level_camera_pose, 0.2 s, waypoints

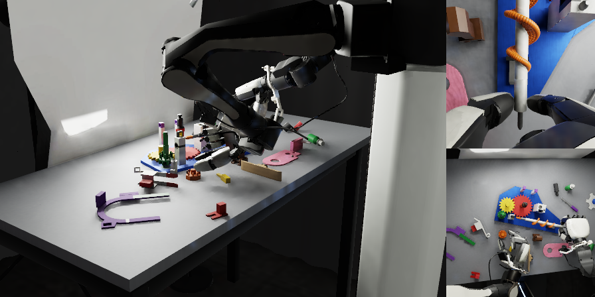R 72 415 1500, -24 97 -10, -63 -7 77, 13, tips -14 -90 78, -13 -51 83, -23 -74 14, -41 -74 7, -58 -73 -5. L -62 446 1269, -77 64 -2, -3 0 100, 43, tips 11 -106 79, 12 -39 79, 18 -72 14, 35 -73 4, 53 -71 -3. Camera 492, 0 31 95, 100 0 0
R518604625476597490437493577013t500500500i500500500m500500500r500500500l500500500 L484611567423564498497500600043t500500500i500500500m500500500r500500500l500500500

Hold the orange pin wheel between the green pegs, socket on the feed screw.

R518605625477597490437493577000t500499500i500501500 L484612567424565498497499600049t500501500i500499500
